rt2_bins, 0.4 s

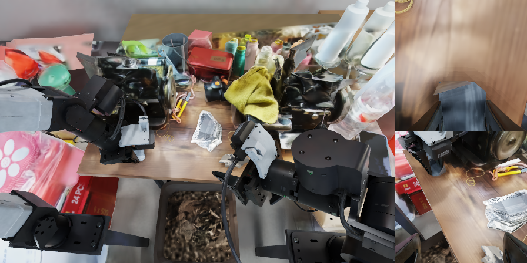R 144 -64 140, 43 76 -49, 87 -49 0, 71. L 201 179 20, 6 -31 -95, -98 -19 1, 36. Camera -14 -29 515, 51 7 -86, 7 -100 -4

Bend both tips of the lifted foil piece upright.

0 128 128 128 128 128 128 69 128 128 128 128 128 128 173
